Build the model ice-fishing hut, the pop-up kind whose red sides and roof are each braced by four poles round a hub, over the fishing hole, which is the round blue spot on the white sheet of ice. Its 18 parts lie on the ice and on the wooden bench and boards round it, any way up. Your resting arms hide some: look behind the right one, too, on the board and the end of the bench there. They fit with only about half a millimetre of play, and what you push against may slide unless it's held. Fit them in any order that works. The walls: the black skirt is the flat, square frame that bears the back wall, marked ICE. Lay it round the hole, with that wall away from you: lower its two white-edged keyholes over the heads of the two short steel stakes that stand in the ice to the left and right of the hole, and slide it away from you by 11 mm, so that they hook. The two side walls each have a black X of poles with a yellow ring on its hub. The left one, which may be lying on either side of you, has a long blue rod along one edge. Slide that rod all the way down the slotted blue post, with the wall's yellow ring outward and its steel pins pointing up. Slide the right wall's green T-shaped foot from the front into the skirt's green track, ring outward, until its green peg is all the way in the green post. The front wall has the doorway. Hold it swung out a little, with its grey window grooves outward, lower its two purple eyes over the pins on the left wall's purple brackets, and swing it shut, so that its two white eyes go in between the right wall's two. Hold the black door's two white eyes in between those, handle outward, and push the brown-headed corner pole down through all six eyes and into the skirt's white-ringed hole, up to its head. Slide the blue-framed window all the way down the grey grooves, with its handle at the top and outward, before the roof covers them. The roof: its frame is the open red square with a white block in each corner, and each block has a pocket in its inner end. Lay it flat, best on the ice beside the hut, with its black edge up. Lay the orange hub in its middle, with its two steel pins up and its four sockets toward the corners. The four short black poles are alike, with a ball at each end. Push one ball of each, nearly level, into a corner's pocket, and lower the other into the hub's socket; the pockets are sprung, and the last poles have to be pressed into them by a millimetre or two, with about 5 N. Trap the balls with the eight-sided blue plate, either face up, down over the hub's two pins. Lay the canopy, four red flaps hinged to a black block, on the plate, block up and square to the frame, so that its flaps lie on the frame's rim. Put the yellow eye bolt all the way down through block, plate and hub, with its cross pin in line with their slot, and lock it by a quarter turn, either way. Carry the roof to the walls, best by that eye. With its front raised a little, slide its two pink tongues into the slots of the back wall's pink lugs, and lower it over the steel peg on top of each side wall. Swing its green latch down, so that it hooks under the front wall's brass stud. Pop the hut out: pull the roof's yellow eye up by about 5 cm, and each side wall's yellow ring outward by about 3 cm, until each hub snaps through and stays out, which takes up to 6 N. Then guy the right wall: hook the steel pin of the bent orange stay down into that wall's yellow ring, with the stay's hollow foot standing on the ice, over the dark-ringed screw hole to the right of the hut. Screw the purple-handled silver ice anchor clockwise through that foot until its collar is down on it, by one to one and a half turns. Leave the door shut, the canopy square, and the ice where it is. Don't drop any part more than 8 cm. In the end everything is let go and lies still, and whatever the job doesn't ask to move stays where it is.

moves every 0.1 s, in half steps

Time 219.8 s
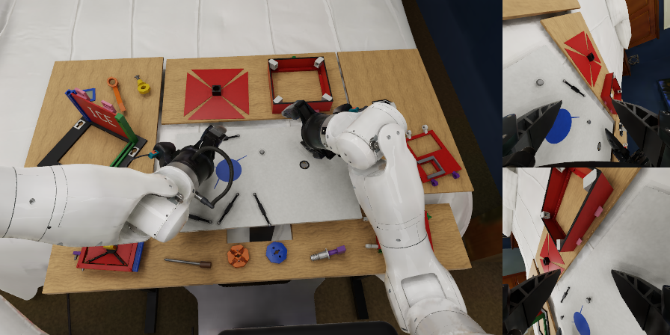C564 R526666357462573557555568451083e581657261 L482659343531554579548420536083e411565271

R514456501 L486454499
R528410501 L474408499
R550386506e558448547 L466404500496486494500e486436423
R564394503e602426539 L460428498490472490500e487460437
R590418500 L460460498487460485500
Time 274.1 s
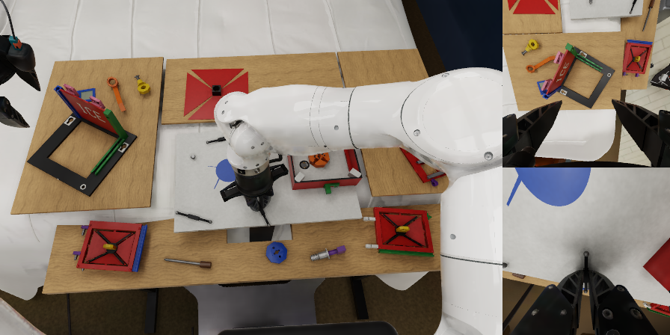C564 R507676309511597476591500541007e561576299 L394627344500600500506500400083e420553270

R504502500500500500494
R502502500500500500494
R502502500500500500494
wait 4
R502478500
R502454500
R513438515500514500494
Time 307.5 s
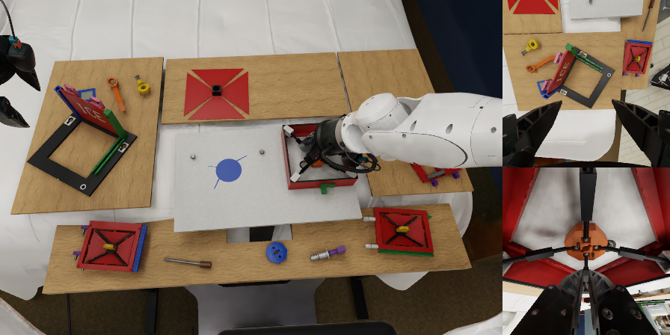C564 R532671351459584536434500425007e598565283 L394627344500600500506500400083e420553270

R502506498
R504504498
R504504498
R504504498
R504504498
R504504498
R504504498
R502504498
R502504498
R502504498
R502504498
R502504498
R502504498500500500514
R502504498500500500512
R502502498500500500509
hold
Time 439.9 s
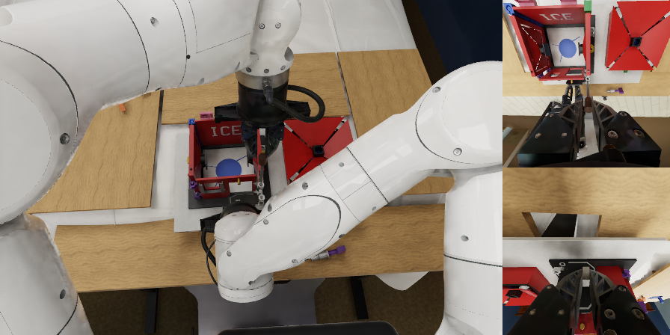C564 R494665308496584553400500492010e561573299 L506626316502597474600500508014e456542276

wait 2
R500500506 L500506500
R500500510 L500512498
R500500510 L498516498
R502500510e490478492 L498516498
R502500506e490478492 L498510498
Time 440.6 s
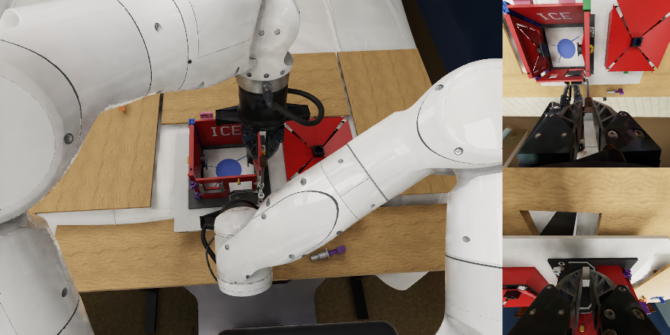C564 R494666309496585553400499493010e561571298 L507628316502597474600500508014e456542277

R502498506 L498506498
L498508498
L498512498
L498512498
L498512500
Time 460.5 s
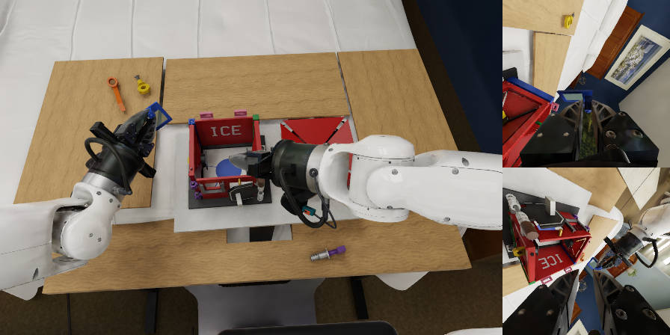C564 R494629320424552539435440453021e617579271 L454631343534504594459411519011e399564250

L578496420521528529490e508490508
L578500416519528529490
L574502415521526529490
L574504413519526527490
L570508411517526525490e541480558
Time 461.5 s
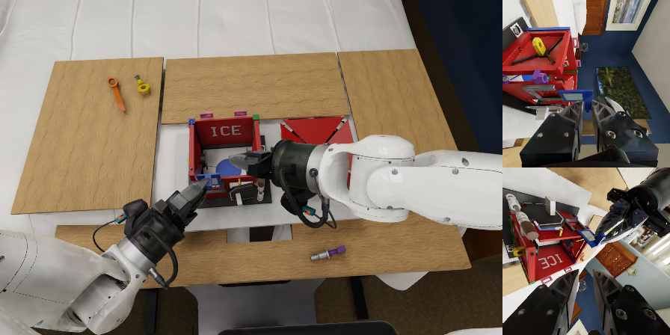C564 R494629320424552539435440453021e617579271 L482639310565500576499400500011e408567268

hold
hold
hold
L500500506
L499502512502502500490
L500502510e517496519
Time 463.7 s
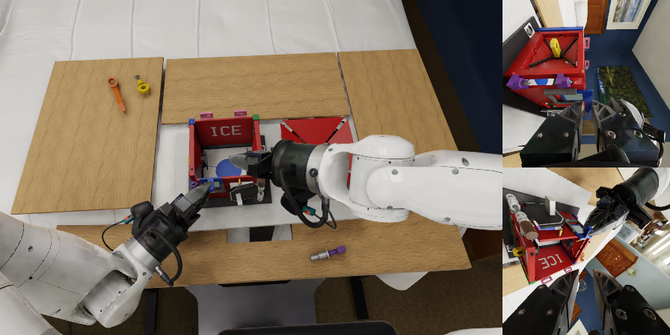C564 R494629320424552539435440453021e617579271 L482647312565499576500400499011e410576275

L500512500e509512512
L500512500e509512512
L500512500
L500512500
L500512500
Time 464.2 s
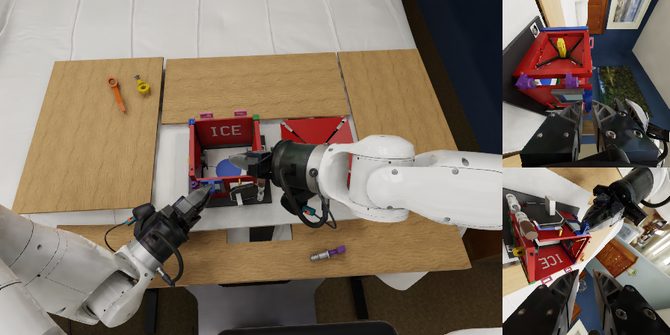C564 R494629320424552539435440453021e617579271 L482650312565499576499400499011e411579277

L500508500
hold
hold
hold
L500502500498500500514
L500502500498500500510
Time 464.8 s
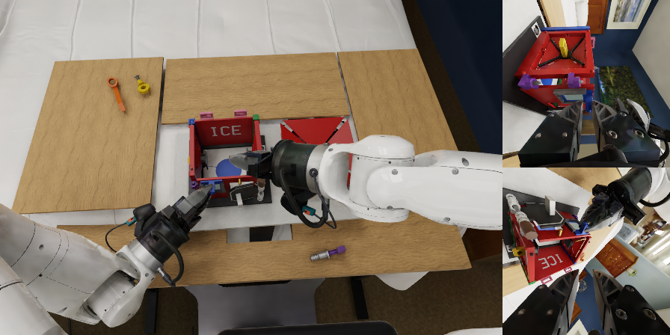C564 R494629320424552539435440453021e617579271 L482651312566499576499400499013e411580277

L500500500500500500507
hold
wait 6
L490500490
L481500477
L459498476496498506500
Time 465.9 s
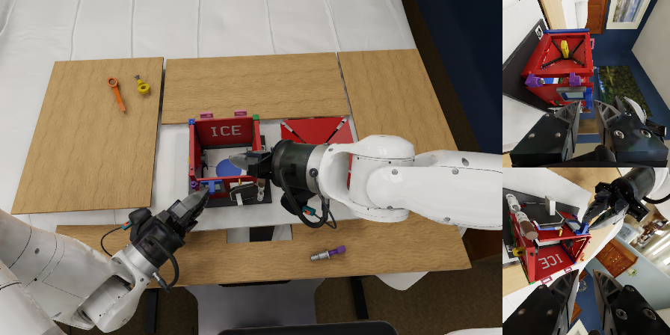C564 R494629320424552539435440453021e617579271 L479651309566499576500400499021e411577276

L445492481495496512500
L425480512493492526506
L414472538488488537506
L413472560490486544510
L419480568488486547507
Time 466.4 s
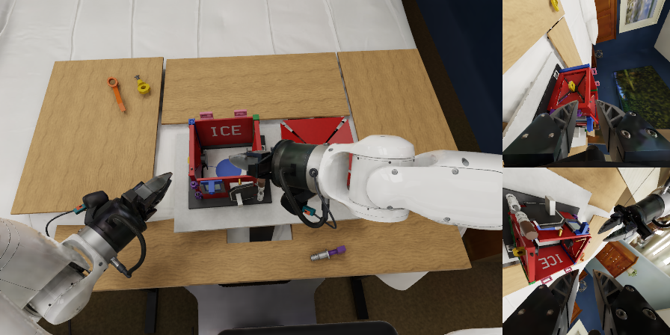C564 R494629320424552539435440453021e617579271 L459646317555524580529405509030e421553270

L430486579488486549500
L438490585488486549500
L446496590488488549508
L450498594490488550508e602470511
L457504596490488550509e597488521
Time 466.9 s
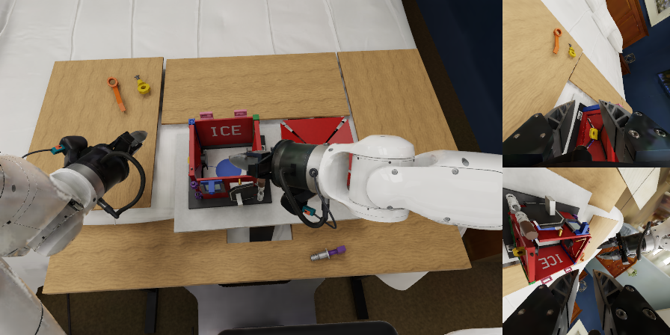C564 R494629320424552539435440453021e617579271 L443646340525554581566430526039e446538269

L465512598488488549505
L471516601488488547506
L475518601488488547500
L481526601488488549500
L487530602488488549500
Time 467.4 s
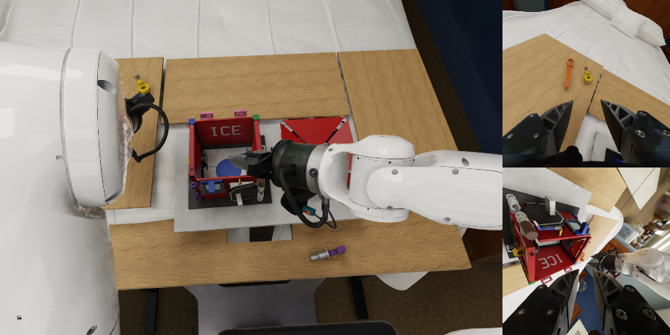C564 R494629320424552539435440453021e617579271 L434652365486566573585470543046e467545279

L499542600490488548500
L509550599490488548500e539586554
L504556588492494534500e501586554
L494552582497498518500
L488532543500498508500
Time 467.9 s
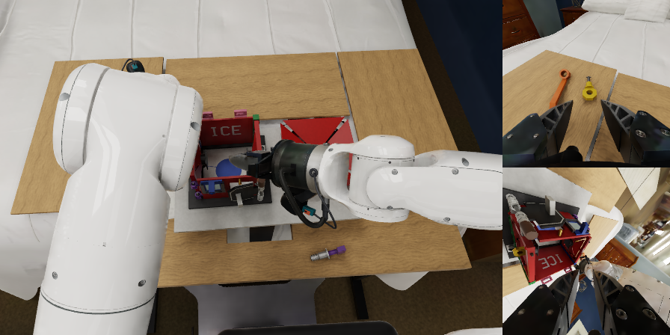C564 R494629320424552539435440453021e617579271 L433665386461564567586500550046e474564291

L497508516
L498496504
hold
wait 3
L489512512
L485522521
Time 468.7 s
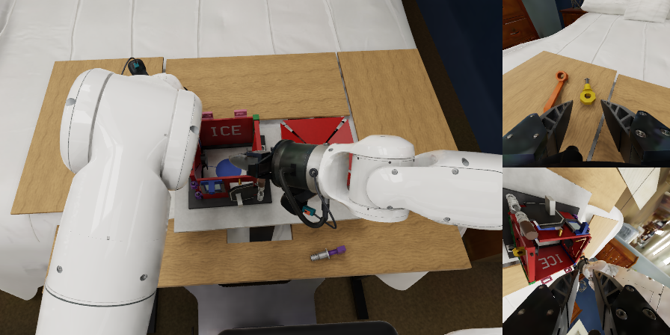C564 R494629320424552539435440453021e617579271 L432666388461563567586500550046e473568293

L487520517
L491514516
L491512516e476514509
L491512512e476514507
L497510512
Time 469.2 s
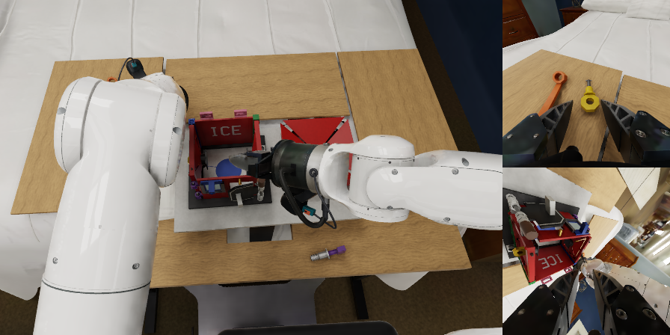C564 R494629320424552539435440453021e617579271 L429670392461563567586500550046e469573295

L500508508
L498508506
L496508508
L494510508
L496506506
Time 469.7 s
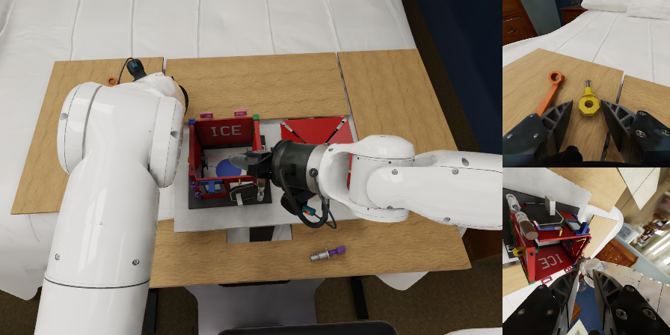C564 R494629320424552539435440453021e617579271 L428672394461563567586500550046e468575296

L498504502498498500460
L498502502498498500460
L500500502500500500468
L500500500500500500470
L500500498500500500470
L500500498500500500470
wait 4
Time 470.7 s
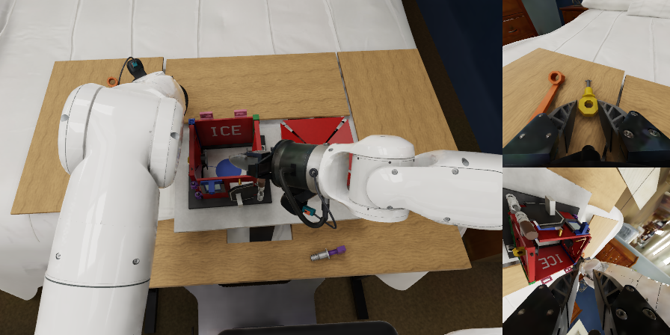C564 R494629320424552539435440453021e618579270 L428672394460563567586500551032e468575296

R523460489500496500500 L500474500
R543422478500492502500 L500448500
R557394485502494504500 L524426503496494492490
R561396485502492502500 L548424500491488484490
R576408502504490502500 L584428502489484473490
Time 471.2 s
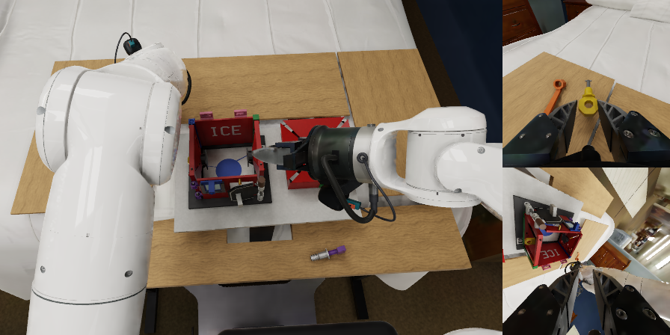C564 R504614314422554532438440450021e625580256 L432660394461568562583498555032e469566293

R589422516506490504500 L600440499486478467490
R598452537504490504500 L613452491484478463490e490474490
R602478551502488502500 L613454487486478463490e488482491
R595514565500490502500 L613460479484478463490
R587538570500490502500 L615462475484478463490
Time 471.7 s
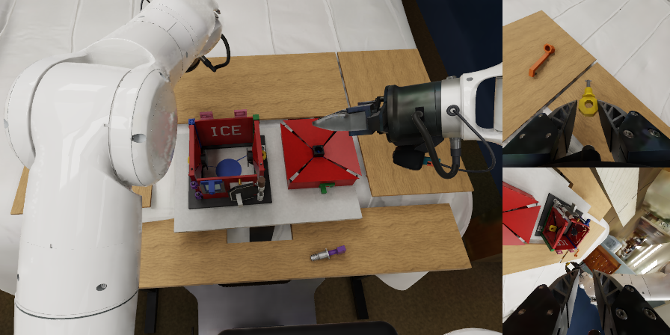C564 R529606324417551522448441439021e629588247 L462648388476588540564483575032e469560290

R575562568496490500500 L611464471484478465490
R567570569496492500500 L608468469484476465490
R557578569496494500500 L608474463486476465490
R551584568498494498500 L608478459486478465490
R543590566498494498500e473480561 L608480453484478465490
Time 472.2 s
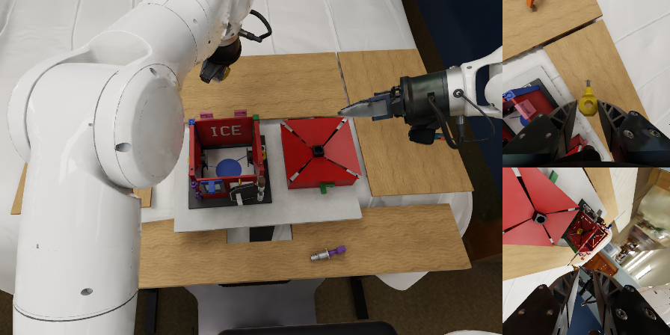C564 R544623341415551514453440435021e626587257 L489641378498597523539480590032e469559289

R539592566496496500500e467484569 L606482451484478465490
R541596564496496498500 L605486447484478467490
R539596564498496498500 L601490441482480467490
R524562537 L599496437481480469490e480486495
R510526510 L597498437483478469490e476486495
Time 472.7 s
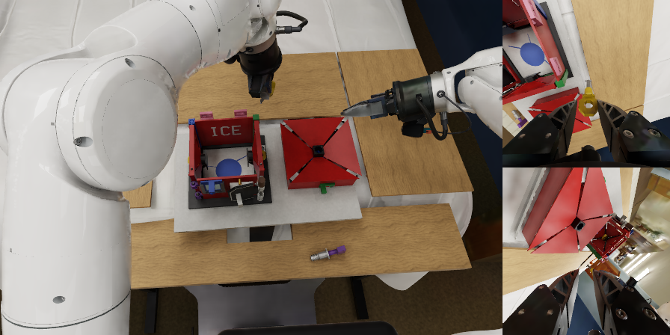C564 R551641354415551511455440434021e618586272 L515639364524597510514486598032e468556287

L603500431484480467490
L598502427483482469490
L592508422483482471490
L588514420485482473490
L561538439489490481490
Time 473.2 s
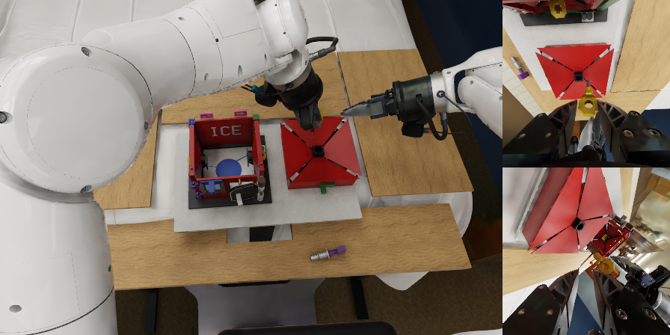C564 R551641354415551511455440434021e618587272 L539641346547588505494497600032e463553286

L536558460492496490490
L515540481496498496490
L506510490e490510506
L504496500e490506504
hold
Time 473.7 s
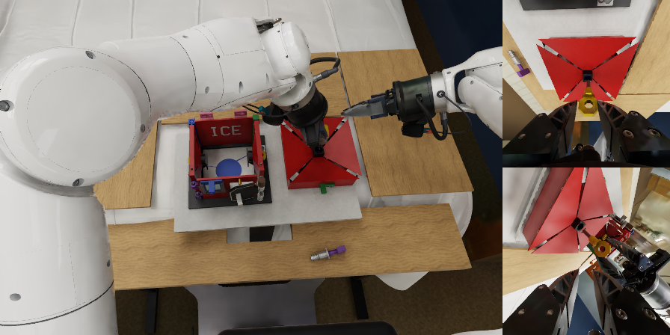C564 R551641354415551511455440434021e618587272 L542647343549587504493500600032e461556288

hold
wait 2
L500506502498498500490
L500512502
L500512500
L500508500498500500490
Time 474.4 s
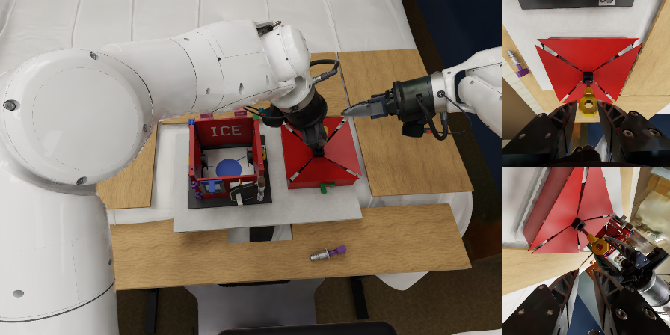C564 R551641354415551511455440434021e618587272 L542649343549587503492501600032e461557289

L500504500
hold
L500502502
L500506500
L502506500
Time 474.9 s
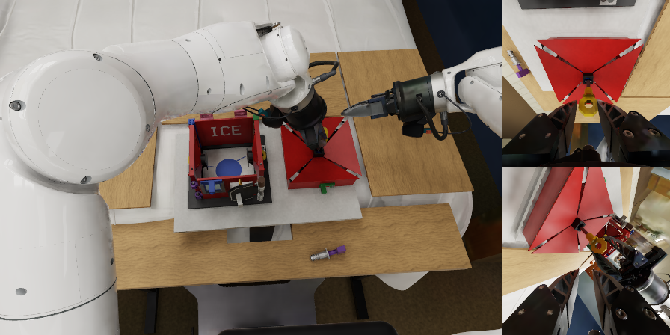C564 R551641354415551511455440434021e618587272 L542650343549587502492502600032e462558289

L500506500
L500506500
L500506500
L500504500
hold
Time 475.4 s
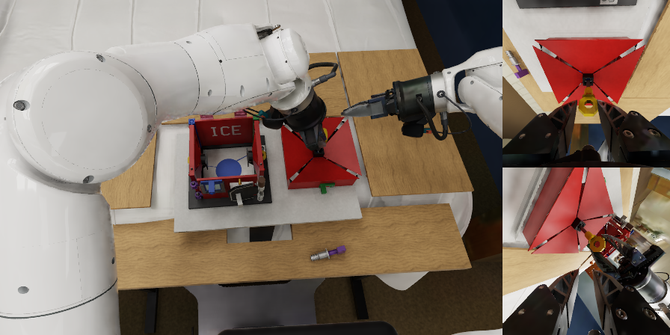C564 R551641354415551511455440434021e618587272 L542651343549587503492502600032e462559290

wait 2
L500508500
L500516500
L500518500
L502514500
L502510500
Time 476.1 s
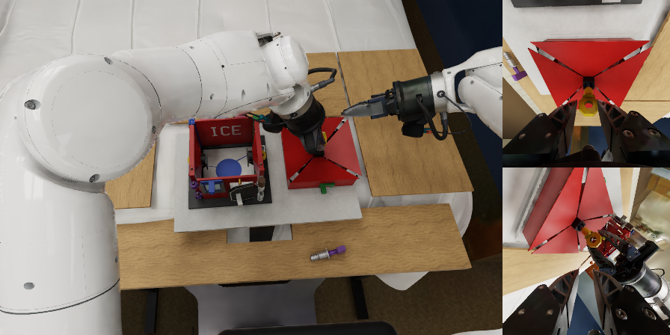C564 R551641354415551511455440434021e618587272 L542654342549587502492502600032e462560290

L500504502
hold
L500502502
L500506500
L500508500
L500508500
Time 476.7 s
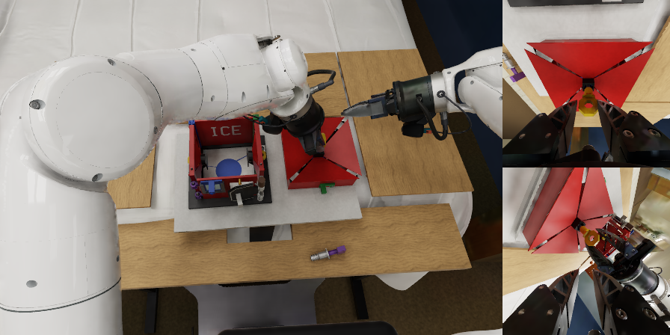C564 R551641354415551511455440434021e618587272 L542656343549587502492502600032e462561291

L500508500
L500506500
hold
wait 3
L500504500
L500508500
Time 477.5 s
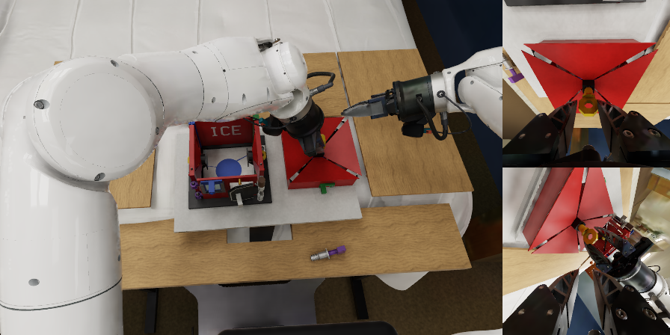C564 R551641354415551511455440434021e618587272 L542657343549587503492502600032e462562291

L500508500
L500508500
L500508502
L500508500
hold
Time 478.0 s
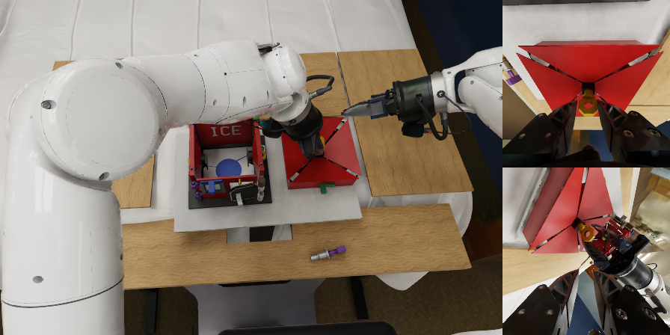C564 R551641354415551511455440434021e618587272 L542659343549587503492502600032e463563292

hold
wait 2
L500506500
L500510500
L500512500
L500512502
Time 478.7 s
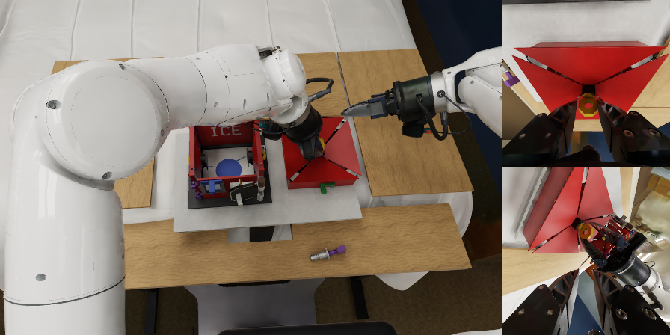C564 R551641354415551511455440434021e618587272 L542661342549587502492502600032e463564292

L500506502
hold
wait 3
L498500500
L498500500500474502490
L498500500500448502490
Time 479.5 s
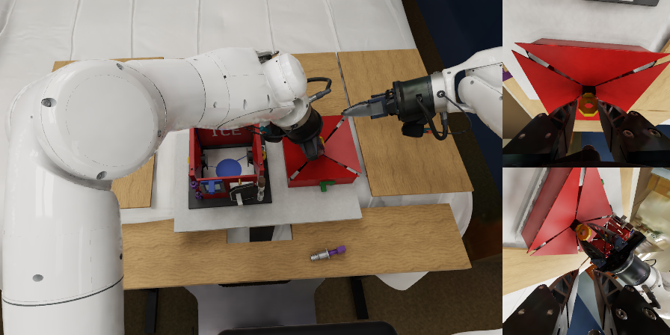C564 R551641354415551511455440434021e618587272 L542662344549587507484501599032e462563292

L498500492498442500490
L500500490498442500490
L500500490498442500490
L500500490498444500490
L502500490498444500490
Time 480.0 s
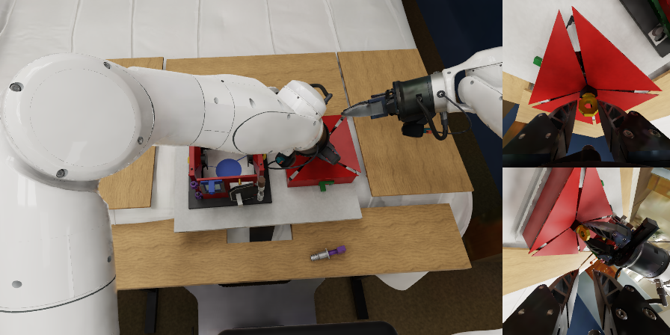C564 R551641354415551511455440434021e618587272 L541662344536587534429502571032e461561291

L502500492498442500490
L504500492498442500490e524514505
L504500492498442500490e528518507
L506500494498442500490
L506500494500442500490
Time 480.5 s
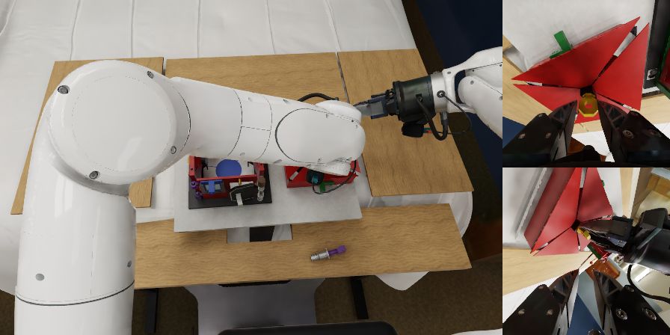C564 R551641354415551511455440434021e618587272 L541662344512587547403501523032e469564291

L504500496500442498490
L504500496498442498490
L506500496498466498490
L506500496498492500490e504512504
Le496508504
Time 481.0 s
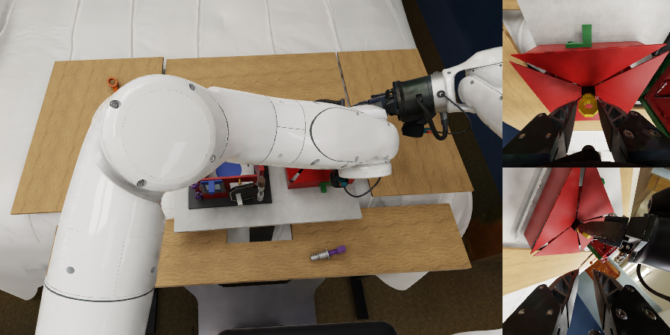C564 R551641354415551511455440434021e618587272 L541662343497587549400501492032e477568292

hold
hold
hold
L502500498500500498514
L502500498500500498513
L502500498500500500512
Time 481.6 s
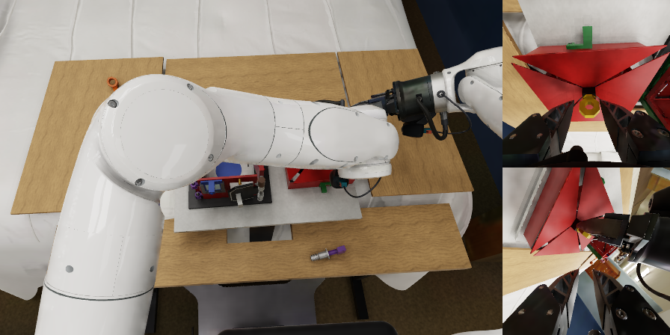C564 R551641354415551511455440434021e618586272 L541662343498588548400502492043e476568292

hold
hold
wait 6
R494508494509484484500 L500480490
R489514487517468471500 L501460480
R481510487522462467500 L494438456
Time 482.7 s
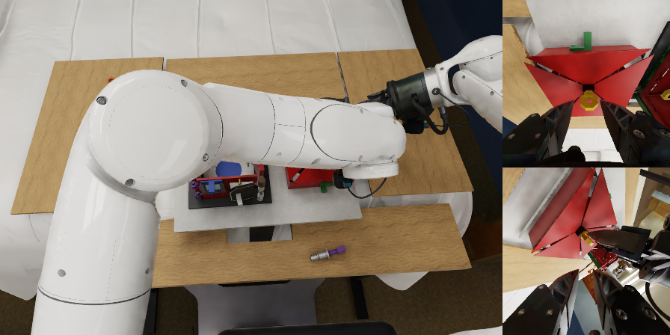C564 R550643352422562503458451423021e615584275 L541656340497587548400501492044e475564290

R483514485522462467500 L487426433
R485514483522462465500 L480428415
R483514483522462465500 L472436407e451454480
R481512483522462467505 L462436408e445456477
R481512481520462467505 L460434412
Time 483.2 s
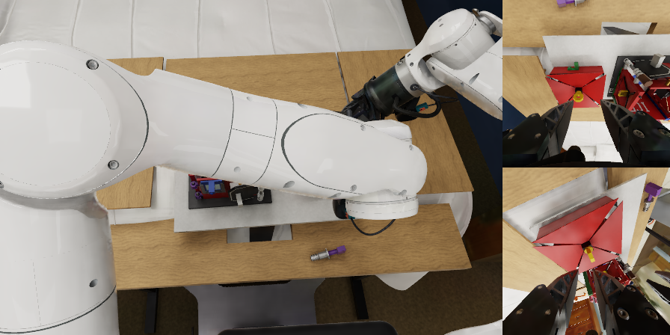C564 R547648348445583495477479405025e608576280 L534638319497588548400501491044e463551284

R483512481520462467500 L447426431
R483514483522462467500 L436422449
R485514483522462465500 L426424493
R483514481522460465500 L421432524e412470448
R488506489513476481500 L427452563e430484459
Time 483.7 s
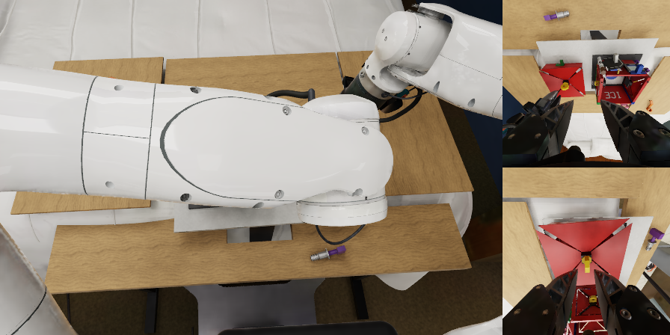C564 R543651344473596498506500400026e602568282 L517619316498588548400501493044e444543275

R494502494502492494500 L436470589
L441482603
L445484606
L469492563
L489498520e498496496
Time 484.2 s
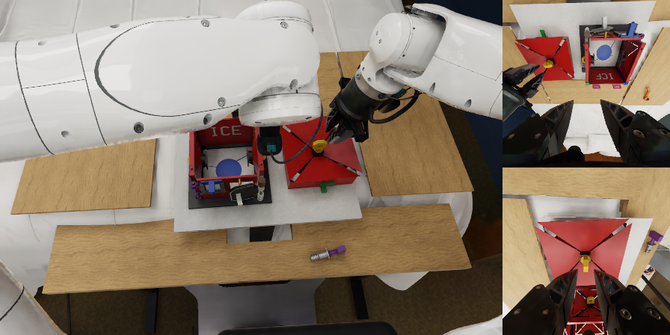C564 R543651344474597498507500400026e601567282 L505615336497587549400501492044e435545274

Le502492494
hold
hold
hold
R496516500
R492530500
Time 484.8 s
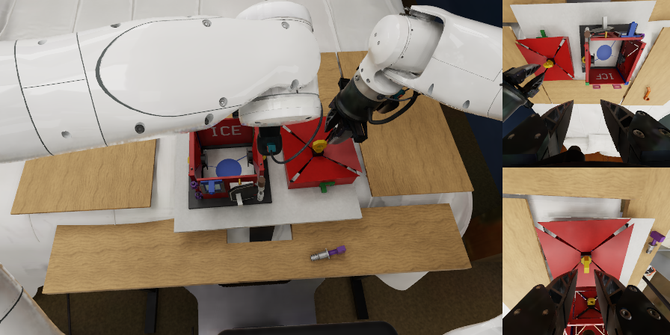C564 R543653344474597498507500400026e600567283 L505615336497587549400501492044e436545273

R492530496
R492526496
R492522498
R492520496
R494516498
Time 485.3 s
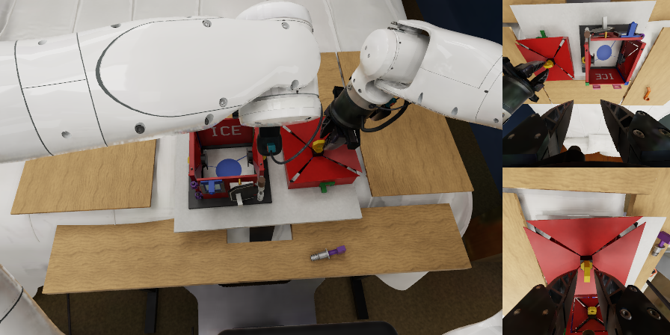C564 R542658344475597498508500400026e600569284 L505615336497587548400501492044e436545273

R494512496
R494512498
R494512498
R494514498
R496510498
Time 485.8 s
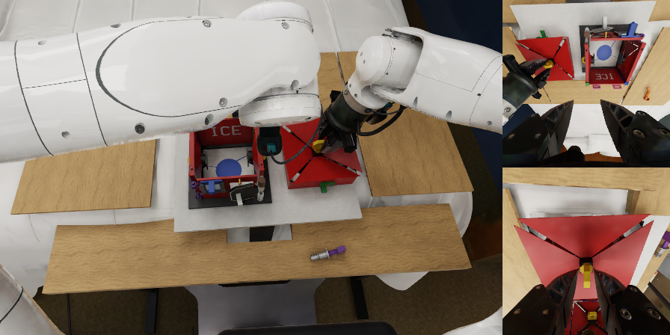C564 R541662344475597498508500400026e599571285 L505615336497587548400501492044e436545273

R496506498500500502474
R498502498500500502474
R498500498500500500488
R498500498500500500493
R498500498500500500493
R498500498500500500493
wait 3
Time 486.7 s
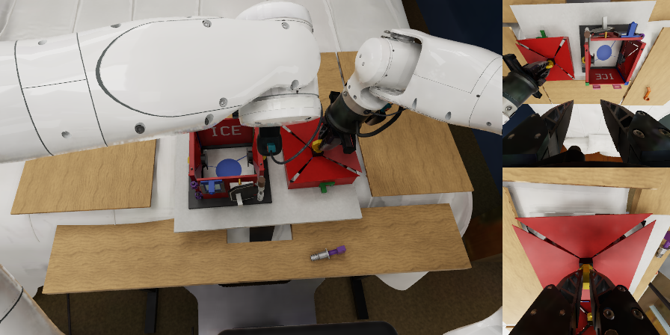C564 R540662344474597499508501400009e599571285 L505615336497587548400501492044e434545272

hold
L455496486
L409490470
L392486459498496498500
L398486453494492496500
L432480447483476487500e453500442
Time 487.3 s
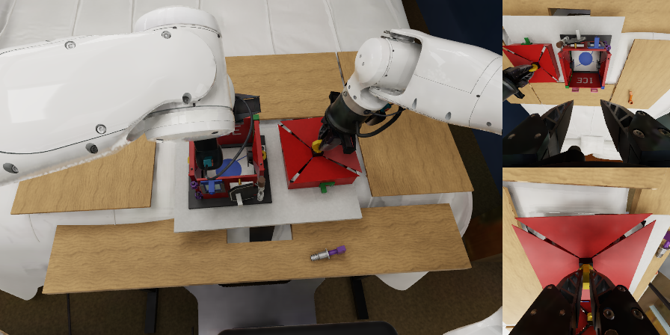C564 R540662344474597498508501400009e599571285 L484612326498590544401504486044e417548261

L465476444471462481500e486484455
L476476459471458481500
L477486469471456479500
L479496475469456479500
L479498479469456479500e499492484
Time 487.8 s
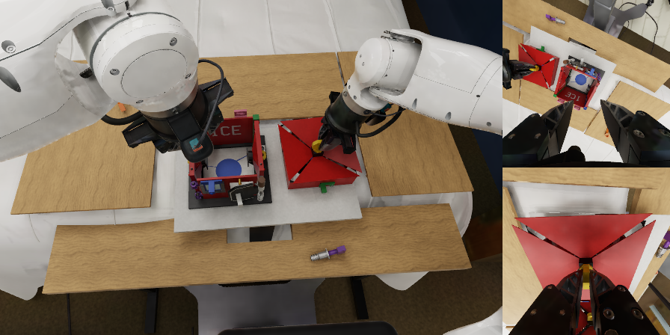C564 R540662344474597498508500400009e599571285 L478609315504598517415512449044e414547256

L481506483469456479500e501490484
L478506489469454479500
R500474500 L476514493467454478500
R500446500 L478518497467456478500
R492416506 L478522499467456478500e490510498
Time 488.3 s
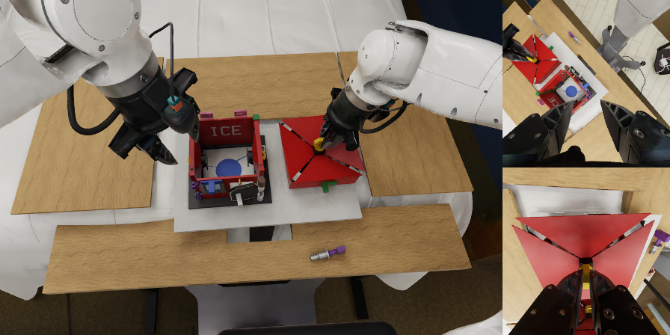C564 R540656342475597497508499400009e599568284 L473612312522597492444506417044e411550255

R484400505 L478524501469456479500e490508496
R460394500502500500493 L476530507469456481500
R440394497500502500493 L478534509467456478500
R422402492500500500493 L477540515467456478500
R418410490500500500493 L477540519467456478500
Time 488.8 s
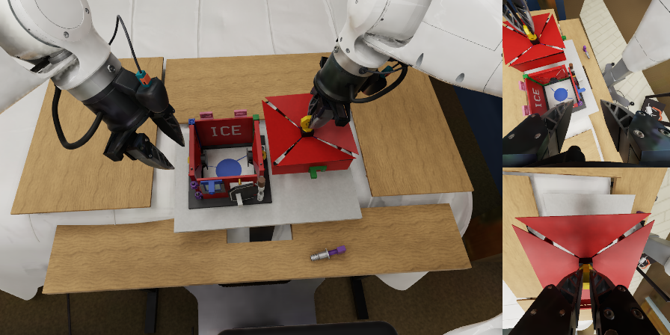C564 R527632340475597495506496400009e592558283 L469621313546586478479487403044e407556256

R409424486498498500493 L477546523467454478500e487528513
R400432487498498500493 L477550527467454478500e489530514
R393450483498500500493 L473556529467456480500
R389462481498500500493 L474558533467456478500
R387494479496498500493 L474564541467456478500
